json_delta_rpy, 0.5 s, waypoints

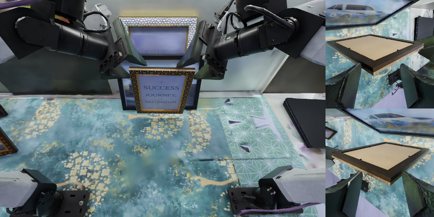R 286 -88 274, 54 58 -61, 10 -76 -64, 67. L 284 68 280, 54 -61 -58, -11 -74 67, 66. Camera -79 -3 548, 63 -2 -78, -2 -100 1

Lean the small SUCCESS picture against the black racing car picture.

{"right": {"position": {"x": 18.5, "y": 25.7, "z": 28.0}, "rotation": {"roll": 4.6, "pitch": -8.3, "yaw": 3.3}, "grip": 0.76}, "left": {"position": {"x": 19.7, "y": -16.4, "z": 26.0}, "rotation": {"roll": -4.5, "pitch": -8.2, "yaw": -1.4}}}
